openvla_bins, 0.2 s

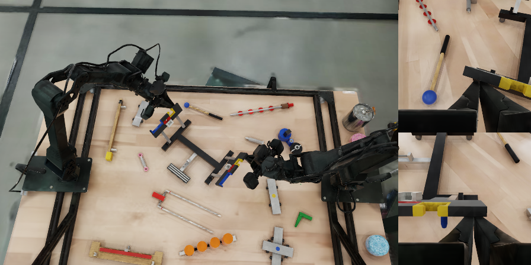R 161 86 1040, -62 -18 76, 63 -70 34, 0. L -96 -94 1117, 79 48 39, -32 86 -41, 0. Camera 1070, 2 -42 -91

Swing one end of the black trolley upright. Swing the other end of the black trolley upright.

116 116 125 128 128 128 0 139 133 119 128 128 128 0
